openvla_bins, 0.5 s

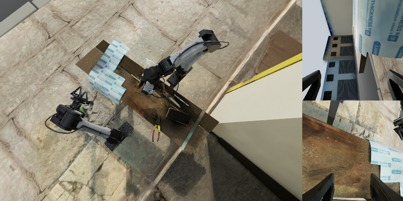R -56 -74 968, -59 51 63, -80 -47 -37, 51. L -479 -70 1046, 32 -92 23, -4 23 97, 97. Camera 1077, 1 -18 -98

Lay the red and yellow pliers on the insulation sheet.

149 174 124 126 151 96 135 128 128 128 128 129 128 255
